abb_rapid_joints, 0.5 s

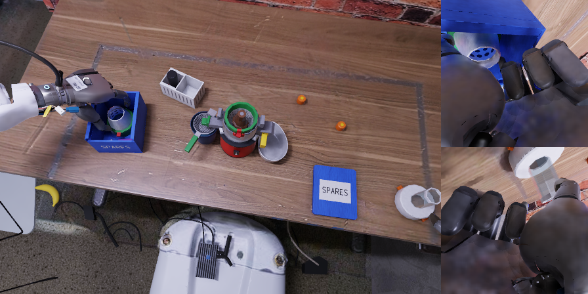R joints -101 -28 31 -96 -6 17 -1, 388 -509 83, 61 47 -64, -62 79 0, 52, tips -56 -132 233, -54 -194 234, -20 -138 138, 3 -141 131, 16 -149 122. L joints 44 58 13 -74 49 -50 -7, 516 356 66, 1 1 -100, 95 -32 1, 72, tips -79 131 214, -80 214 215, -36 150 119, -14 155 117, 2 161 108. Camera 187 0 810, 36 6 -93, 17 -99 0
T_ROB_R: MoveAbsJ [-101.2,-28.3,31.4,-96.2,-5.9,17.3,-0.6], vmax, fine, tool0;
T_ROB_R: g_MoveTo 52.5;
T_ROB_R: Set_thumb [-56.4,-132.3,233.0];
T_ROB_R: Set_index [-54.3,-194.0,234.3];
T_ROB_R: Set_middle [-20.3,-137.9,137.8];
T_ROB_R: Set_ring [2.9,-141.1,131.1];
T_ROB_R: Set_little [16.3,-148.9,122.2];
T_ROB_L: MoveAbsJ [44.2,58.2,13.0,-73.9,49.0,-49.8,-7.4], vmax, fine, tool0;
T_ROB_L: g_MoveTo 72.1;
T_ROB_L: Set_thumb [-79.4,130.6,214.4];
T_ROB_L: Set_index [-79.7,214.1,214.6];
T_ROB_L: Set_middle [-36.4,150.0,118.7];
T_ROB_L: Set_ring [-14.3,155.4,116.9];
T_ROB_L: Set_little [2.1,160.6,108.4];

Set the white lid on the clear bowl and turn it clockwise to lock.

T_ROB_R: g_MoveTo 55.7;
T_ROB_R: Set_thumb [-56.3,-132.4,233.0];
T_ROB_R: Set_index [-54.1,-193.8,234.3];
T_ROB_R: Set_ring [3.0,-141.0,131.2];
T_ROB_L: MoveAbsJ [45.4,60.9,9.8,-78.3,42.3,-49.4,-13.6], vmax, fine, tool0;
T_ROB_L: g_MoveTo 75.1;
T_ROB_L: Set_index [-79.3,213.2,214.7];
